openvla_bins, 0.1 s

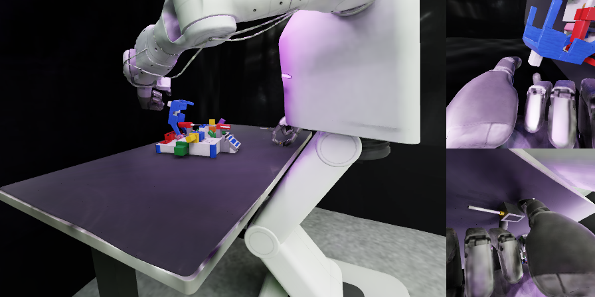R 254 -22 980, -27 96 -7, 76 17 -63, 31, tips -39 -75 199, -37 -113 198, -18 -75 99, 1 -78 90, 19 -87 80. L -223 -191 892, 54 12 84, -64 70 31, 35, tips -46 74 198, -44 118 198, -17 75 101, 3 76 93, 21 82 84. Camera 243, 0 -97 -26

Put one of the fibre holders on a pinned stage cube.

128 128 128 128 128 128 81 128 128 128 128 128 128 128 128 128 128 128 128 128 128 128 128 128 128 128 128 128 98 128 128 128 128 128 128 128 128 128 128 128 128 128 128 128
